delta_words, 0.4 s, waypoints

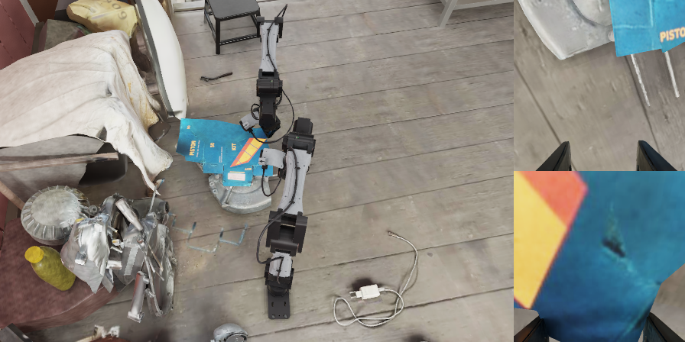R 29 1185 914, -2 100 -2, -44 1 90, 54. L 89 1072 657, -16 96 24, 17 -21 96, 38. Camera 1296, 0 85 52, 100 0 0

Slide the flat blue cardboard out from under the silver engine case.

R left 1 down 23 near 2 tipaway 2 ccw 3 tipright 2 close 41 L right 2 down 10 near 6 tipnear 1 ccw 3 tipright 1 open 1
